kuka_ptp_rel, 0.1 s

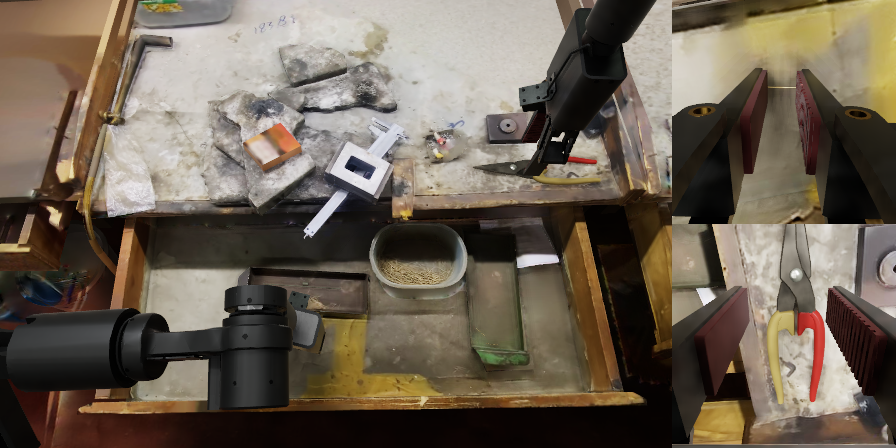R joints -25 66 87 -49 31 108 -72, 656 -269 63, 6 0 -100, 100 -4 6, 47. L joints 30 93 -33 -75 -44 94 -73, 408 70 -125, 13 1 -99, -19 -98 -3, 18. Camera 232 -34 656, 45 7 -89, 6 -100 -4

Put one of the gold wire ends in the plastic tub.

R: GRIP(48.2)
L: PTP_REL {A1 -0.94, A2 0.36, A3 0.67, A4 0.16, A5 -0.36, A6 -0.43, A7 -0.82}
L: GRIP(10.0)
